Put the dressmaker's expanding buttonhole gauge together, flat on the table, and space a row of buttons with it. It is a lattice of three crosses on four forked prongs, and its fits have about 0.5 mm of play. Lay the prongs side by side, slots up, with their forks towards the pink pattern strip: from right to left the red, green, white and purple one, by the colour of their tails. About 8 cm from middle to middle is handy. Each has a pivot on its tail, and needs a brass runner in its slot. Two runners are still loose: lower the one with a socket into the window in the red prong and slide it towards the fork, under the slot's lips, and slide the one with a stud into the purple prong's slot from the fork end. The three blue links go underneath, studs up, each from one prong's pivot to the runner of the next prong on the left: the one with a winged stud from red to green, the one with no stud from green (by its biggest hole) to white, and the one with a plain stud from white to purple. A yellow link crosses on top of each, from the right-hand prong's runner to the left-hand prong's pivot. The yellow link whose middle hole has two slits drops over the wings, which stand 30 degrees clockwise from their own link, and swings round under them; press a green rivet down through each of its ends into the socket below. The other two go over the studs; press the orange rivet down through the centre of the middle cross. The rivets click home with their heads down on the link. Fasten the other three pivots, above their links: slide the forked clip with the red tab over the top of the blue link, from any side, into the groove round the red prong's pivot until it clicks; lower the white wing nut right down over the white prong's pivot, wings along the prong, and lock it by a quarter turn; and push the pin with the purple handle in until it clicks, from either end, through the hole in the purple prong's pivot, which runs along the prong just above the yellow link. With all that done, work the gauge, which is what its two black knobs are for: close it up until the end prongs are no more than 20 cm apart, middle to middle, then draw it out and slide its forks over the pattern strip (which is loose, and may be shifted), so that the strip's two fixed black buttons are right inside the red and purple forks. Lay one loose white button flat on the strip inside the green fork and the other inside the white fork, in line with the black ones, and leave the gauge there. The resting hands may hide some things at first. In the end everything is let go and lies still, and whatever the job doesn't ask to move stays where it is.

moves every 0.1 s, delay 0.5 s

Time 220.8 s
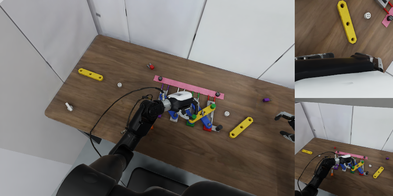C564 R635661301471593523474469591044e643636197 L554677317558561446575487565017e475673271

L498503498
L498503498
L498503498
L499502498
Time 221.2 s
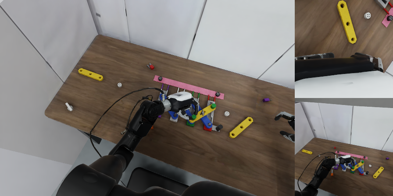C564 R635661301471593523474469591044e643636197 L554679318558561446575487565017e475673271

L499502499
hold
hold
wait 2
L500502500
